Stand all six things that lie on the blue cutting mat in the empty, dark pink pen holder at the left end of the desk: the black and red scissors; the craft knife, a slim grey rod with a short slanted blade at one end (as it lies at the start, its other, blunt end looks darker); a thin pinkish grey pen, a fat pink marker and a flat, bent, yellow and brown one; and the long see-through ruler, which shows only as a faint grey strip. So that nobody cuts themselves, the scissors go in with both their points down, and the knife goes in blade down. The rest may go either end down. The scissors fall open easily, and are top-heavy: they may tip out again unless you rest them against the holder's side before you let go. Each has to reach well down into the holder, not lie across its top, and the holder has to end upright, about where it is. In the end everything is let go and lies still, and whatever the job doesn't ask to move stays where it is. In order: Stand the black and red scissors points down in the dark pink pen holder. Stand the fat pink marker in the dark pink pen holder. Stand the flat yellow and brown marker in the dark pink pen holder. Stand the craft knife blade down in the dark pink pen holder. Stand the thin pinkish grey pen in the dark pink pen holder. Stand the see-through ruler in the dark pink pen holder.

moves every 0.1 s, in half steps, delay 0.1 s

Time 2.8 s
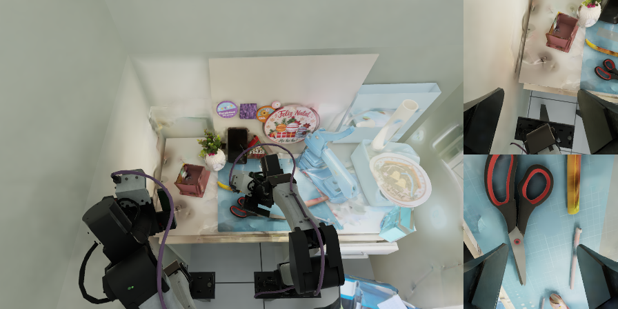C559 R519734342461590520524489596080 L444661310487556582599501515087

R485524481495492507500
R485524481495494507500
R486518483495494507500
R486512485495494507500
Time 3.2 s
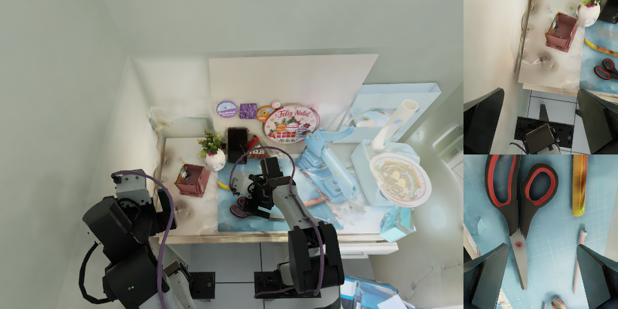C559 R519737340461590520524489597080 L445661310487556582599501515087

R487508487495494507500
R486508485495494507500
R486508485495494505500
R488508484495494505500
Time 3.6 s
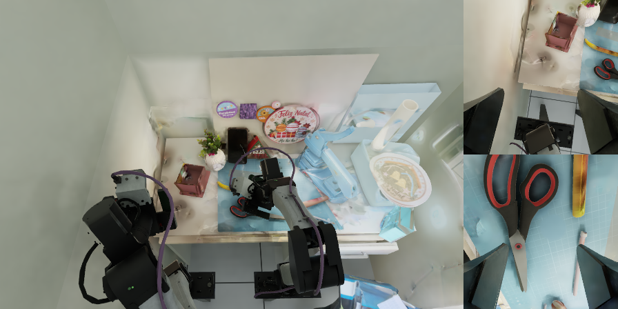C559 R518737340461590520523489597080 L445661310487556582599501515087

R489506486495494505500
R492504490497496503500
R494502493
R497500495
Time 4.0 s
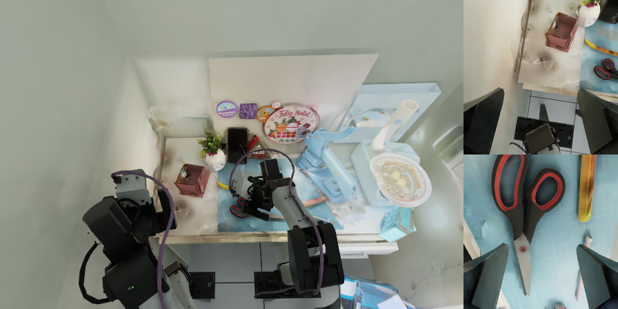C559 R517738339458589518521490597080 L445661310487556582599501515087

R499500496
R501502496
hold
hold
hold
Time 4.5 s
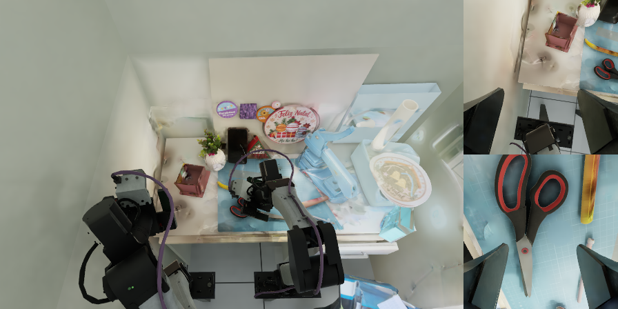C559 R517738339458589518521491597080 L445661310487556582599501515087

hold
R501500496498500500480
R498502492498500500480
R498506490496500501488
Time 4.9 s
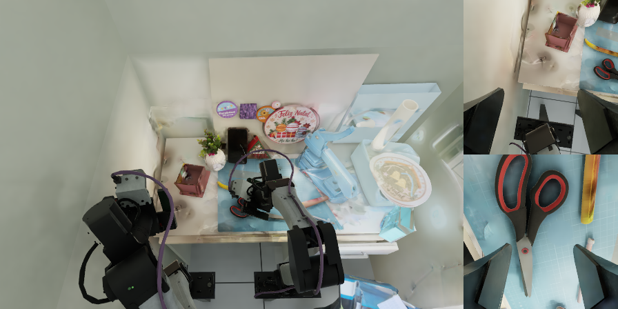C559 R517738339458589517521491597060 L445661310487556582599501515087

R497510488496498499500
R497512488494498499500
R498512490
R500516490494500499500
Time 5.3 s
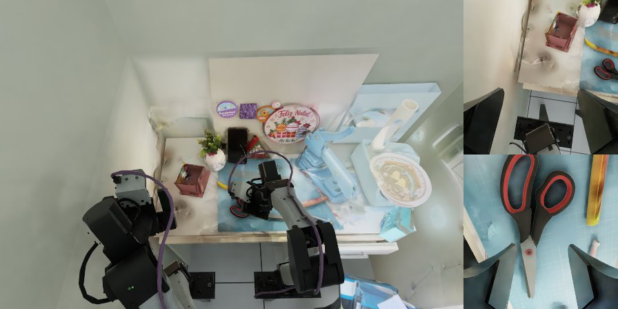C559 R516740337458590515520493598060 L444661310487556582599501516087

R500518490492500500500
R500518492491500498500
R501518494491500498500
R501516494492500500500
